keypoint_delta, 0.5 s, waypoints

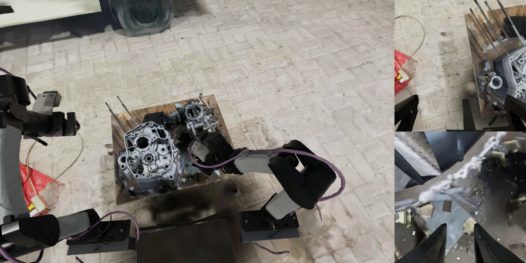R -2 831 361, -60 75 27, 42 1 91, 29. L -421 569 361, -4 89 46, 100 0 8, 90. Camera 872, 0 85 52, 100 0 0

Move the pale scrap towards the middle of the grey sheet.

R503498501506500523510498510 L500500500
